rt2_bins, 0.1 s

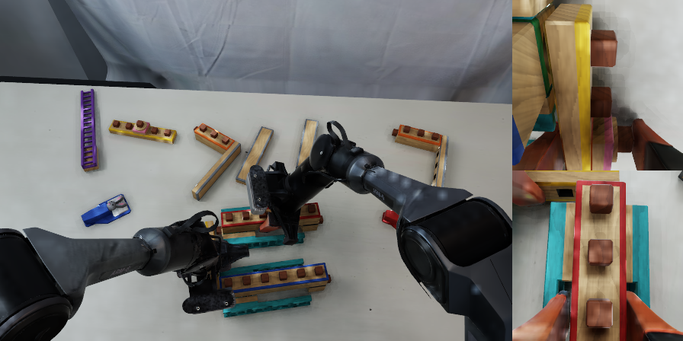R 351 -8 52, -7 48 -87, 99 16 1, 31. L 268 100 19, 26 4 -96, -19 98 -1, 42. Camera -7 -9 758, 55 3 -83, 5 -100 0

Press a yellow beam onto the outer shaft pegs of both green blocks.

0 128 128 127 129 128 129 255 128 128 128 128 128 128 255
